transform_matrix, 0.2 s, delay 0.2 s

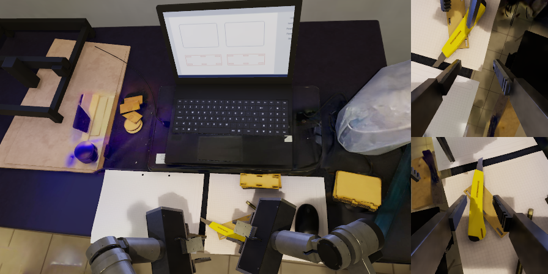R 467 87 44, 13 56 -81, 97 -24 -1, 35. L 417 153 53, 13 -36 -92, -94 -34 0, 45. Camera 378 28 809, 39 20 -90, 14 -98 -15
right matrix: 0.197 0.971 0.134 0.467 0.790 -0.239 0.565 0.087 0.581 -0.005 -0.814 0.044; gripper: 0.035
left matrix: 0.313 -0.941 0.131 0.417 -0.868 -0.339 -0.363 0.153 0.386 0.000 -0.922 0.053; gripper: 0.045

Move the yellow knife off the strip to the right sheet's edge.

right matrix: 0.198 0.969 0.148 0.463 0.788 -0.247 0.564 0.092 0.583 0.005 -0.812 0.041; gripper: 0.036
left matrix: 0.370 -0.916 0.155 0.409 -0.848 -0.401 -0.346 0.156 0.379 -0.003 -0.925 0.054
